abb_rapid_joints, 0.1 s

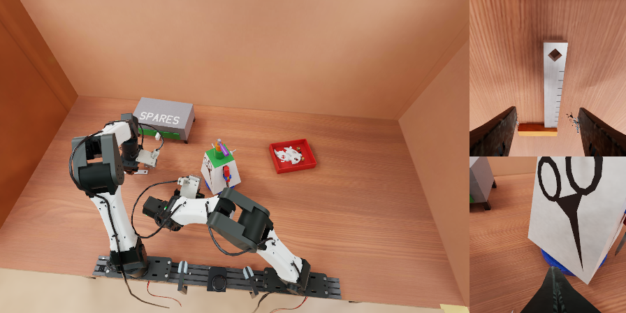R joints 73 126 83 -39 65 81, 274 99 88, 88 -23 -43, -25 -97 1, 0. L joints 14 119 81 -50 -13 101, 365 386 37, -2 23 -97, -100 -6 0, 56. Camera -132 -47 920, 55 3 -83, 9 -100 2
T_ROB_R: MoveAbsJ [72.6,126.3,82.7,-38.7,64.6,81.2], vmax, fine, tool0;
T_ROB_R: g_MoveTo 0.0;
T_ROB_L: MoveAbsJ [13.5,118.9,80.8,-49.5,-13.1,101.5], vmax, fine, tool0;
T_ROB_L: g_MoveTo 55.6;

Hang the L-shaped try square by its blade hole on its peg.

T_ROB_R: MoveAbsJ [72.6,126.3,82.7,-38.7,64.6,81.1], vmax, fine, tool0;
T_ROB_L: MoveAbsJ [13.6,120.8,79.1,-46.6,-13.1,101.0], vmax, fine, tool0;
T_ROB_L: g_MoveTo 54.7;
